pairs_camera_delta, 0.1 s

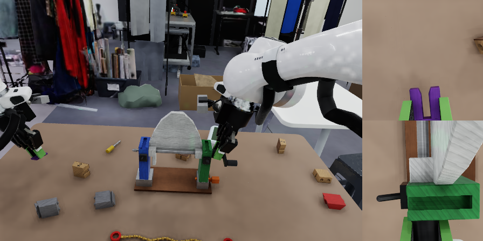R 109 95 758, -32 83 46, 0 -49 87, 25. L -455 104 806, 27 80 54, 89 1 -45, 27. Camera 593, 6 -87 -49

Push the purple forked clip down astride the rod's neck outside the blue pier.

R: position x=+0 y=+0 z=+0 rotation rx=+0.0 ry=+0.1 rz=+0.1 grip=-25 | L: position x=+22 y=+3 z=-9 rotation rx=-4.6 ry=-4.3 rz=-7.1 grip=-27
